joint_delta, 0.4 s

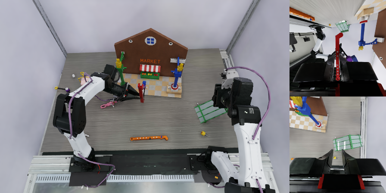R joints -6 49 60 -50 -5 -5, 243 -317 239, 77 1 -64, 2 -100 1, 29. L joints -17 104 74 -49 59 -96, 295 46 179, -15 -86 -49, 97 -23 11, 12. Camera -162 7 966, 50 1 -87, -1 -100 -2

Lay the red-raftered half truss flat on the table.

R605439420622406504499 L500500500498500500488
